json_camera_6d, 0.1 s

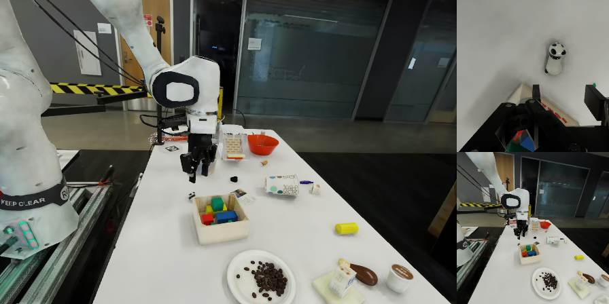R -94 77 700, -10 91 40, 57 -28 77, 53. Camera 463, 9 -91 -40
{"arm": {"position": [-0.094, 0.077, 0.700], "rotation": [-0.815, -0.304, 0.493, 0.571, -0.278, 0.773], "gripper": 0.053}}

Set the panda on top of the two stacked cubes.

{"arm": {"position": [-0.101, 0.085, 0.713], "rotation": [-0.769, -0.320, 0.554, 0.633, -0.258, 0.729], "gripper": 0.054}}
